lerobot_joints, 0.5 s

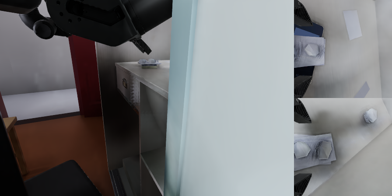R joints -10 -6 -45 -110 -86 80 -90, 368 -507 398, 28 -39 -88, -81 -58 0, 98. L joints -16 10 -24 -120 34 81 21, 489 19 417, 63 -32 -71, -46 -89 0, 97. Camera -92 -615 483, 63 70 -34, 74 -67 0
{"right_j1.pos": -9.6, "right_j2.pos": -6.0, "right_j3.pos": -45.0, "right_j4.pos": -110.2, "right_j5.pos": -86.1, "right_j6.pos": 80.4, "right_j7.pos": -89.9, "right_grip.pos": 91, "left_j1.pos": -15.9, "left_j2.pos": 9.9, "left_j3.pos": -24.5, "left_j4.pos": -120.3, "left_j5.pos": 34.1, "left_j6.pos": 80.5, "left_j7.pos": 20.8, "left_grip.pos": 90}

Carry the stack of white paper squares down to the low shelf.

{"right_j1.pos": -6.4, "right_j2.pos": -10.7, "right_j3.pos": -40.8, "right_j4.pos": -108.1, "right_j5.pos": -86.1, "right_j6.pos": 74.5, "right_j7.pos": -85.9, "right_grip.pos": 90, "left_j1.pos": -17.1, "left_j2.pos": 11.9, "left_j3.pos": -26.6, "left_j4.pos": -117.2, "left_j5.pos": 38.3, "left_j6.pos": 76.4, "left_j7.pos": 23.7, "left_grip.pos": 89}
